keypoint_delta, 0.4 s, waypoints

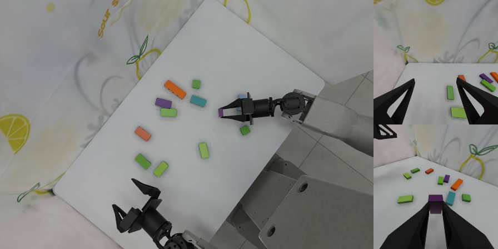R 129 738 91, -93 37 -8, -8 0 100, 26. L -175 648 -157, -75 35 56, 60 1 80, 89. Camera 839, 0 100 7, 100 0 0

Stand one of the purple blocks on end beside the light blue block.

R625524520487482578501481525 L501502501
